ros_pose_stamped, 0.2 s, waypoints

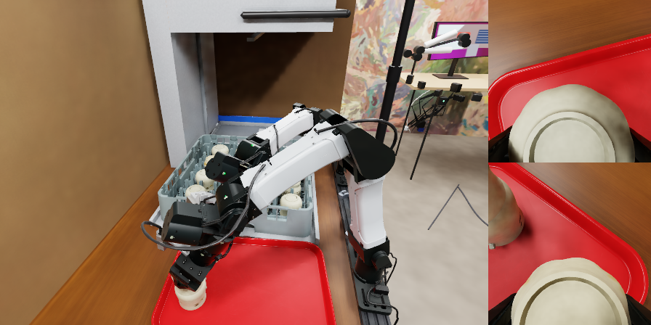R 419 239 96, 45 42 -79, 68 -73 0, 65. L 420 378 106, 51 -11 -86, -19 -98 1, 68. Camera 207 764 624, 17 -85 -49, -98 -19 -2
right_pose: {position: {x: 0.4187, y: 0.2391, z: 0.0960}, orientation: {x: -0.879, y: -0.348, z: -0.303, w: 0.119}}
right_gripper: {position: 0.0647}
left_pose: {position: {x: 0.4204, y: 0.3783, z: 0.1055}, orientation: {x: 0.959, y: -0.091, z: 0.267, w: 0.030}}
left_gripper: {position: 0.0676}

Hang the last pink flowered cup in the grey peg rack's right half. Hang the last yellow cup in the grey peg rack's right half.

right_pose: {position: {x: 0.4201, y: 0.2413, z: 0.0982}, orientation: {x: -0.876, y: -0.345, z: -0.312, w: 0.127}}
right_gripper: {position: 0.0237}
left_pose: {position: {x: 0.4214, y: 0.3793, z: 0.1078}, orientation: {x: 0.958, y: -0.090, z: 0.269, w: 0.030}}
left_gripper: {position: 0.0262}
